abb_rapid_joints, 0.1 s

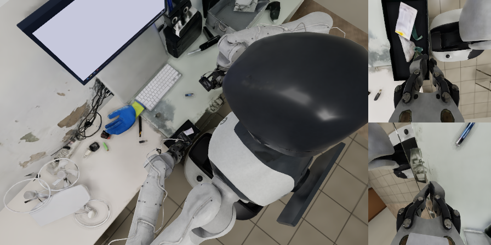R joints 4 -14 -7 -126 1 -24 71, 268 -209 96, -12 34 -93, 94 -26 -21, 0. L joints 46 -12 -19 -134 46 -35 -35, 196 150 42, -6 -53 -85, -100 10 1, 2. Camera 147 190 983, 14 -16 -98, -76 -65 0
T_ROB_R: MoveAbsJ [3.8,-14.2,-7.1,-125.5,0.9,-24.0,71.5], vmax, fine, tool0;
T_ROB_R: g_MoveTo 0.0;
T_ROB_L: MoveAbsJ [46.3,-12.3,-19.0,-134.2,45.9,-35.1,-35.4], vmax, fine, tool0;
T_ROB_L: g_MoveTo 1.9;

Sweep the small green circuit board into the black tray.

T_ROB_R: MoveAbsJ [4.4,-14.2,-7.8,-125.5,0.9,-24.0,71.4], vmax, fine, tool0;
T_ROB_L: MoveAbsJ [43.1,-25.7,-19.2,-130.3,40.6,-31.5,-45.9], vmax, fine, tool0;
T_ROB_L: g_MoveTo 0.0;
